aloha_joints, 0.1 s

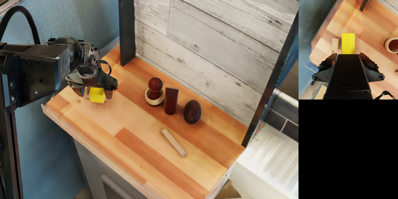R joints 37 32 13 1 30 1, 308 233 55, 20 15 -97, 59 -80 0, 50. Camera 38 -166 672, 43 40 -81, 68 -74 0
[0.648, 0.562, 0.223, 0.011, 0.517, 0.010, 0.89]

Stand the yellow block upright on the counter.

[0.634, 0.590, 0.220, 0.029, 0.493, -0.001, 0.89]
